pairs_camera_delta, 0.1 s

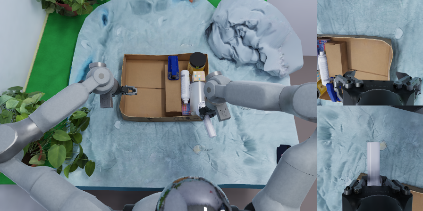R 207 56 1198, -1 38 92, -96 25 -11, 30. L -147 -45 1223, 20 15 97, -98 7 19, 100. Camera 1302, 0 -40 -92

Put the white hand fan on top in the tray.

R: position x=-43 y=-49 z=+22 rotation rx=+0.9 ry=+1.8 rz=+4.7 grip=-22 | L: position x=+0 y=+0 z=+0 rotation rx=+0.1 ry=-0.1 rz=+0.0 grip=+1
